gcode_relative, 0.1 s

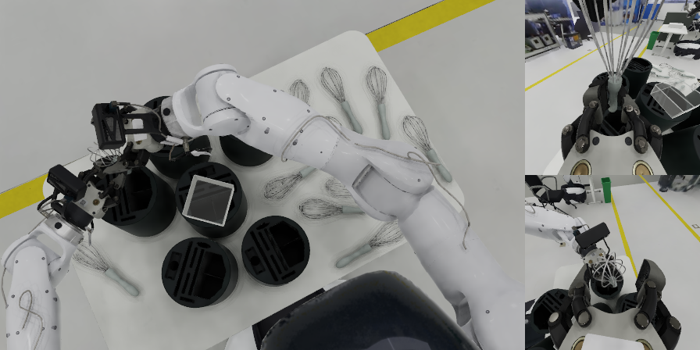R 546 200 424, 17 92 -34, 98 -18 0, 83. L 543 200 316, 50 -86 -8, -87 -50 0, 13. Camera 225 34 1227, 19 -9 -98, -42 -91 0

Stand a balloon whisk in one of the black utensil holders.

T1 G91 G1 X-0.7 Y-2.5 Z-0.6 A0.0 B0.0 C0.0 S84.0
T2 G91 G1 X0.0 Y0.0 Z0.0 A0.0 B0.0 C0.0 S0.0
